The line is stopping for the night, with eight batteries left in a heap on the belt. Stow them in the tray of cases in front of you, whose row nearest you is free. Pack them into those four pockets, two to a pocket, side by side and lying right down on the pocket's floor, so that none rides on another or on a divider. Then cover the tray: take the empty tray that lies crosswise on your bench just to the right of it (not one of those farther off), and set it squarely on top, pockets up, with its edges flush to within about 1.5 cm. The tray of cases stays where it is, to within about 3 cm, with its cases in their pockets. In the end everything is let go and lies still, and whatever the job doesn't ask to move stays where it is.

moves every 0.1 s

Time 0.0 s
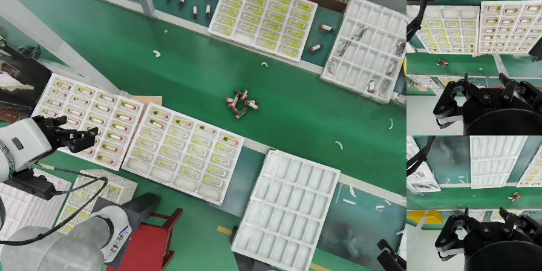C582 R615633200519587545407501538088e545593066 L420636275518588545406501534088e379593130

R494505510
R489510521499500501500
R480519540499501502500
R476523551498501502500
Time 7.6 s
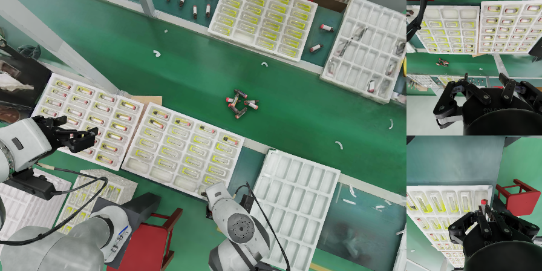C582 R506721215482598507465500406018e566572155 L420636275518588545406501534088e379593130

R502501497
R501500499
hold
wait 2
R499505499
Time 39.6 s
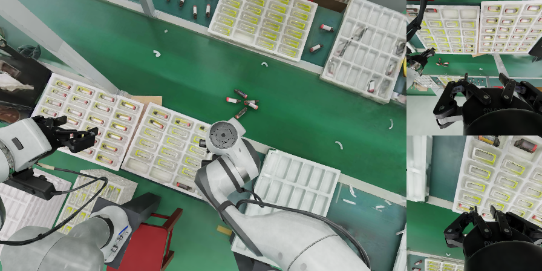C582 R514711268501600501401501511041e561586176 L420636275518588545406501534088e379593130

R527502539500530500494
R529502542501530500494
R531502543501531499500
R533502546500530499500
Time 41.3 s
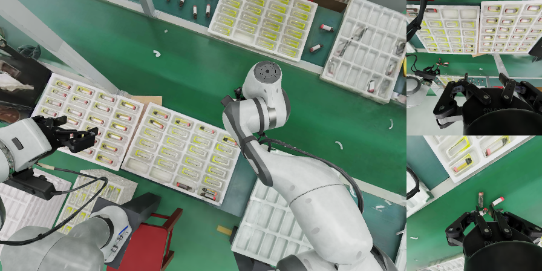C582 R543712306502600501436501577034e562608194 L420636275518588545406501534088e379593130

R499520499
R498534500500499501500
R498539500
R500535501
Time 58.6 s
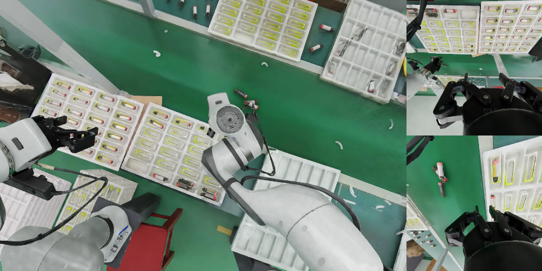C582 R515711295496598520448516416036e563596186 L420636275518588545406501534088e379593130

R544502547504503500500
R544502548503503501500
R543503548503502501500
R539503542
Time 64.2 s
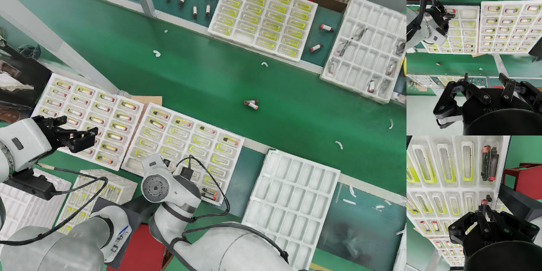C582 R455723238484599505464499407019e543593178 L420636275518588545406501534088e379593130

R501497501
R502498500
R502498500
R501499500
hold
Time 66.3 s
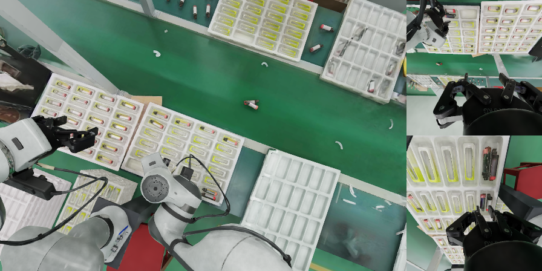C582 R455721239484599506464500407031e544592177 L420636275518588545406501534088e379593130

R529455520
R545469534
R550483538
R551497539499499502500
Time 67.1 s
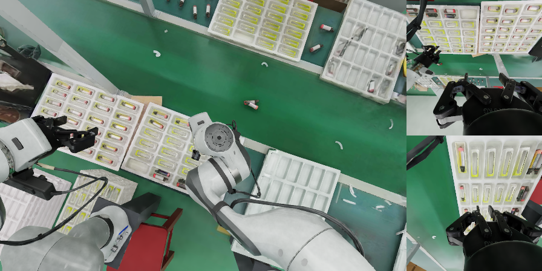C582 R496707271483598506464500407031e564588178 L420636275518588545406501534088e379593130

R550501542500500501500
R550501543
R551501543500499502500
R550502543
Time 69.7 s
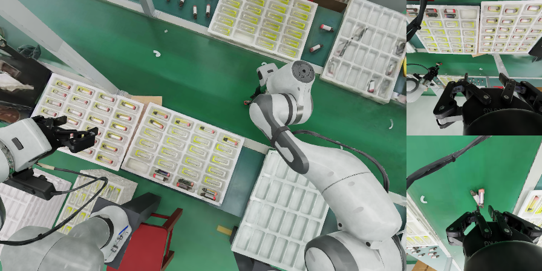C582 R550721316482598506461499408031e580619199 L420636275518588545406501534088e379593130

R494528504
R497518504
R499514503
R499507503
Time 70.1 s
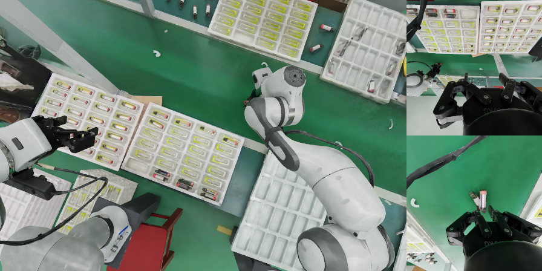C582 R549729317482598506460499408031e578624200 L420636275518588545406501534088e379593130

R499503502
R499500502501500500470
R500501501500500500470
R500501500500500500473
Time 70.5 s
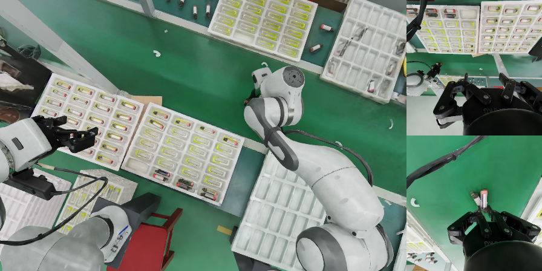C582 R549729317482598507460499408023e578625201 L420636275518588545406501534088e379593130

R500501500500500500478
R500501500500500501478
R500500501500500501478
R501490500
R503480499
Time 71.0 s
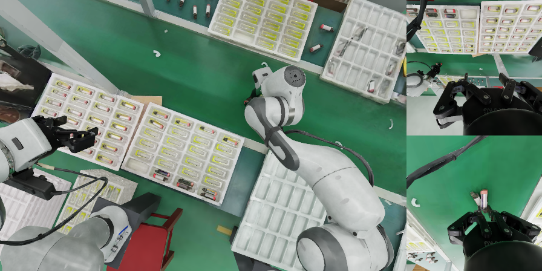C582 R549729318482598507460499408023e578625201 L420636275518588545406501534088e379593130

R497462491
R489451483499499499490
R467462473
R452478468499500498490
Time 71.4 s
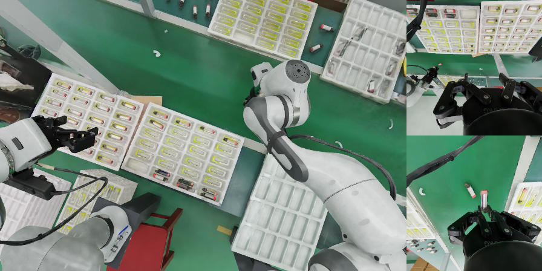C582 R541711311483598506461499408022e577610195 L420636275518588545406501534088e379593130

R443497467
R445499469500500498490
R447499469499500497490
R446500470499500497490
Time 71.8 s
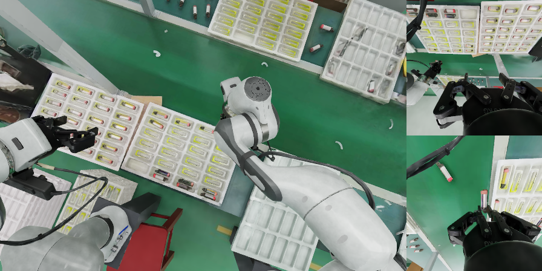C582 R520711299485599505462499408022e570603191 L420636275518588545406501534088e379593130

R445500471499500497490
R447500471499500497490
R447499471499500496490
R446499470499500496490
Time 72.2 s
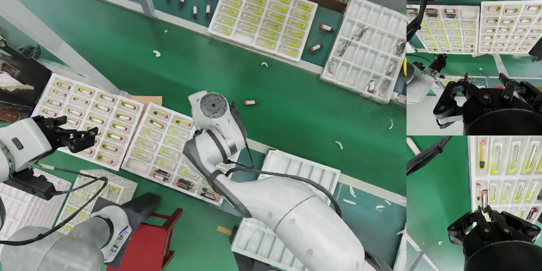C582 R493711285490599503462499407022e558600189 L420636275518588545406501534088e379593130

R446500470499500496490
R448500471499499497490
R447499472499499497490
R446500473499500497490
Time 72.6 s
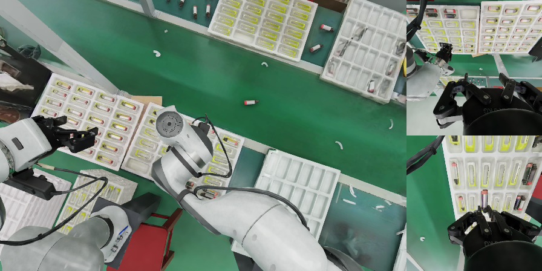C582 R473711274493600501463499407022e548601187 L420636275518588545406501534088e379593130

R445500473499500496490
R445500473499500496490
R446500473499500497490
R446501473499500497490
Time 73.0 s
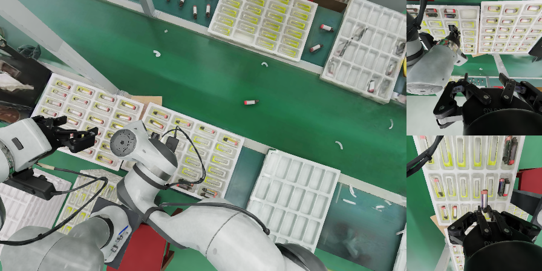C582 R446712259498600499464499407022e535607185 L420636275518588545406501534088e379593130

R469500486
R492499499
R507498506
R504499502
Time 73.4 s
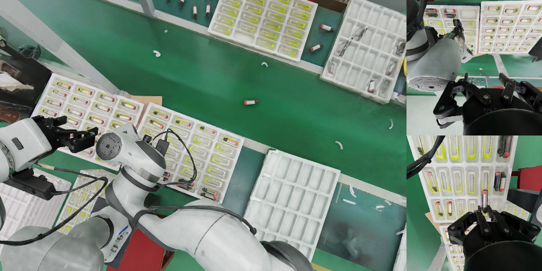C582 R442712258500600499464499407022e530610184 L420636275518588545406501534088e379593130

R497499496
R499499498
hold
hold
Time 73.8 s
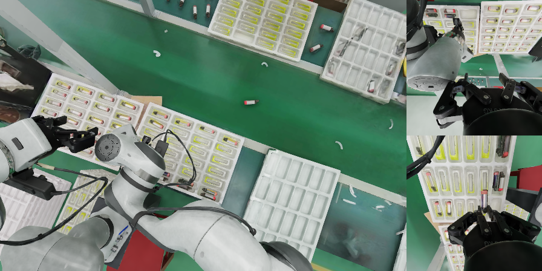C582 R442712258500600499464499407022e530610184 L420636275518588545406501534088e378593130

hold
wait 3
L492495503500504500500
L485491506500509500500
L479487508499514500500
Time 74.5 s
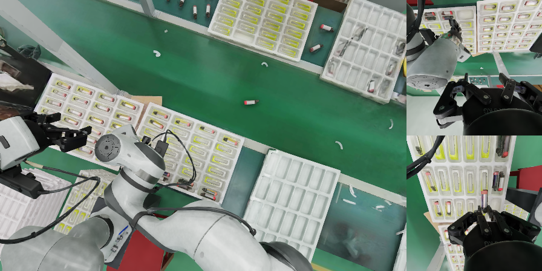C582 R442712257500600499464499407022e530610184 L416634276521587544409501542088e377592132

L481487508499516500500
R490500495 L480486508499517500500
R481501490 L479487508500517500500
R470504485 L480488508500514500500
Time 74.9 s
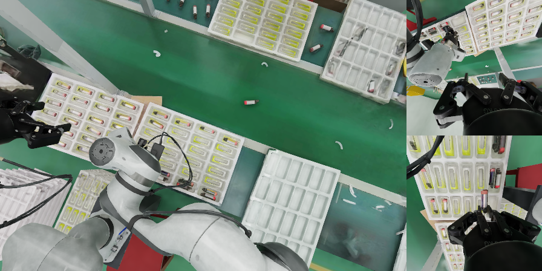C582 R438711255499600499464499407022e529610183 L408629279530588538421501561088e370590137

R467506484 L482488508499511500500
R468510486 L489493504499506500500
R469513486 L496497502
R480516492 L501501499
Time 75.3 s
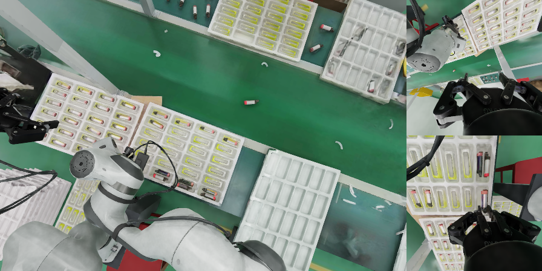C582 R423716247499600499464499407022e520618181 L404626281534588534427502568088e366589141

R489517497 L501501500
R498509502
R499503502
hold
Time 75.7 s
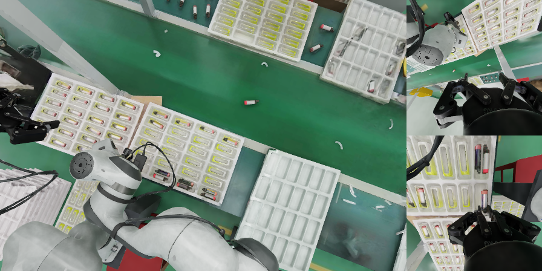C582 R422719247499600499464499407022e518621181 L404626281534588534427502568088e366589141

hold
hold
hold
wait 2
R499507500
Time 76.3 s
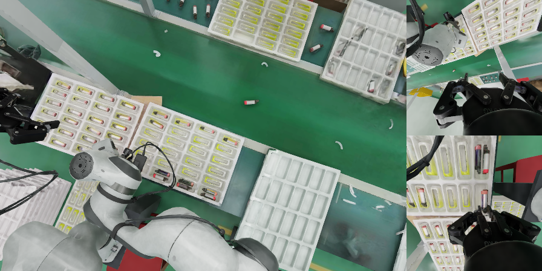C582 R422719247500600499464499407022e518621181 L404626281534588534427502568088e366589141

R497514499500499499490
R497519500
R497517501
R499508502
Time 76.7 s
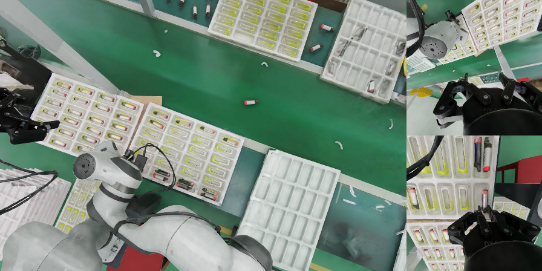C582 R421726246501600499464499407022e516626181 L404626281534588534427502568088e366589141

R500502501
R499500500501500501528
R500500500500500501528
R504501497500500500528
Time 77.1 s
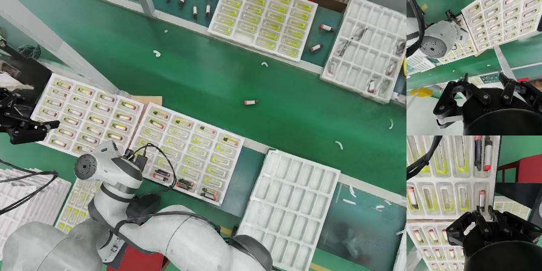C582 R421727247500600500464500407035e517626181 L404626281534588534427502568088e366589141

R508502495500500500520
R509504492500500500511
R508505492
R504506494
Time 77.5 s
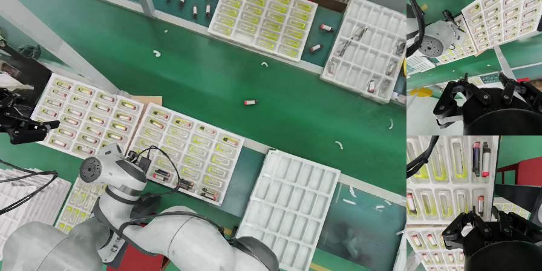C582 R424728244501600499464500407051e519622182 L404626281534588534427502568088e366589141

R500506495
R497504492
R496503489
R496501490
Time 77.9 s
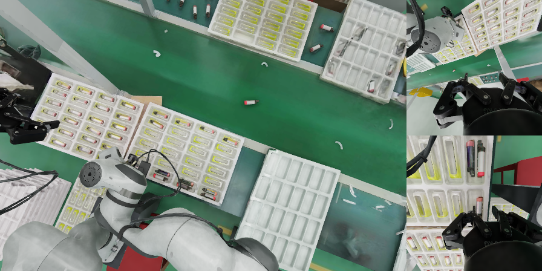C582 R423730241500600499464500407051e518622181 L404626281534588534427502568088e366589141

R499499494
R500498499
R501497500
R501484500
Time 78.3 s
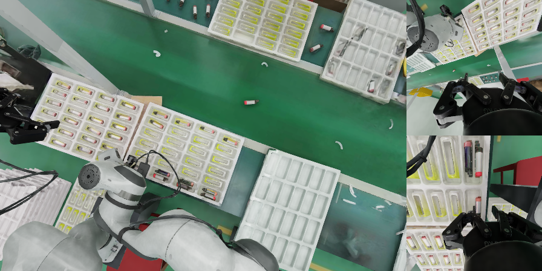C582 R423729240500600500464500407051e519620180 L404626281534588534427502568088e366589141

R502471500
R519459508500499500500
R535458517500497500500
R552472527499496501500
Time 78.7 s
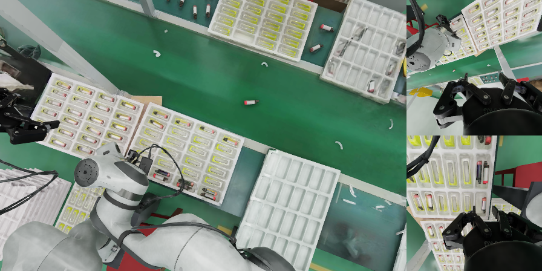C582 R432713246501600501467501406051e525610180 L404626281534588534427502568088e366589141

R556486529499495501500
R557498531500494501495
R556500531501493501495
R557499531501493500495
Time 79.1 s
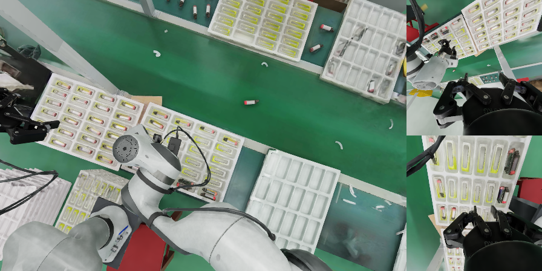C582 R456711260501600501475501403045e539602183 L404626281534588534427502568088e366589141

R558500531501492500500
R557501532501492501500
R557501532501492501500
R557500532501492501500
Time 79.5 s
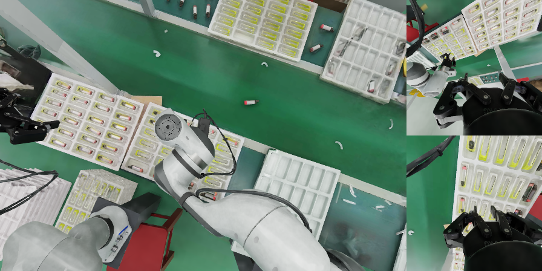C582 R481712275500600503486503401044e550600186 L404626281534588534427502568088e366589141

R556500532501492500500
R556500532501492501494
R556501532501492501494
R556501534501492501494e519505507
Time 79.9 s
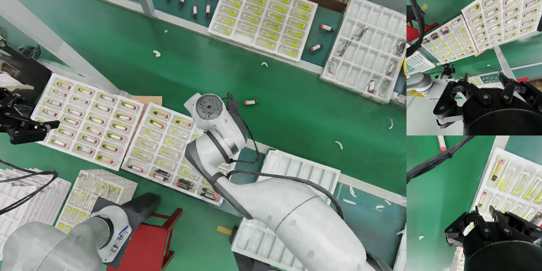C582 R502712287500600504496504400037e559600189 L404626281534588534427502568088e366589141

R555501534501492500500e518508508
R554501534501493501500
R555502534501494501500
R557502535501494501500
